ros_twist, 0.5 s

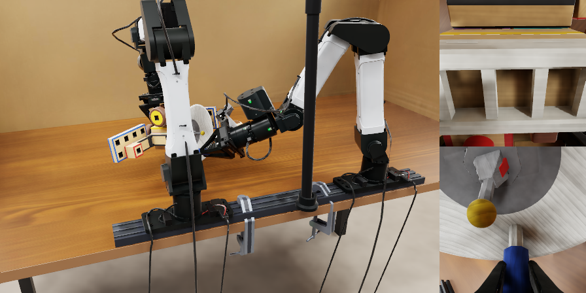R 183 151 89, 42 78 -46, 38 -61 -69, 17. L 284 234 144, -18 -12 -98, -73 -65 21, 63. Camera -722 420 517, 87 -30 -40, -33 -95 -1

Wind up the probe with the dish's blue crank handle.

right_twist: {linear: {x: 0.070, y: -0.046, z: 0.067}, angular: {x: 0.14, y: -0.07, z: 0.03}}
right_gripper: {position: 0.000}
left_twist: {linear: {x: 0.007, y: 0.004, z: -0.007}, angular: {x: 0.03, y: -0.01, z: 0.00}}
left_gripper: {position: 0.023}
